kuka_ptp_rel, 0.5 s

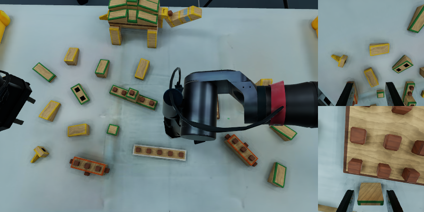R joints -72 -38 84 -96 -53 68 -16, 265 -77 25, 0 0 -100, 19 -98 0, 47. L joints -23 71 -13 -118 64 88 -18, 279 333 152, 0 0 -100, 94 -34 0, 47. Camera 154 0 623, 29 0 -96, 2 -100 1

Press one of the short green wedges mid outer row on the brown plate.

R: PTP_REL {A1 0.00, A2 -0.02, A3 -0.02, A4 -0.03, A5 -0.08, A6 0.06, A7 0.00}
R: GRIP(0.0)
L: GRIP(47.8)
